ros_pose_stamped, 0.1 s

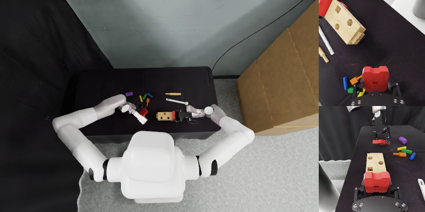R 347 -161 63, 2 94 -34, 100 -2 0, 60. L 395 87 66, 11 -40 -91, -67 64 -37, 60. Camera 19 -23 1189, 35 -2 -94, -4 -100 1
right_pose: {position: {x: 0.3469, y: -0.1605, z: 0.0627}, orientation: {x: -0.585, y: -0.572, z: -0.411, w: 0.401}}
right_gripper: {position: 0.0597}
left_pose: {position: {x: 0.3951, y: 0.0871, z: 0.0662}, orientation: {x: 0.365, y: -0.907, z: 0.211, w: 0.022}}
left_gripper: {position: 0.0598}

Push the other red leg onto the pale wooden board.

right_pose: {position: {x: 0.3467, y: -0.1603, z: 0.0626}, orientation: {x: -0.585, y: -0.572, z: -0.411, w: 0.401}}
right_gripper: {position: 0.0192}
left_pose: {position: {x: 0.3902, y: 0.0807, z: 0.0654}, orientation: {x: 0.410, y: -0.875, z: 0.250, w: 0.067}}
left_gripper: {position: 0.0193}
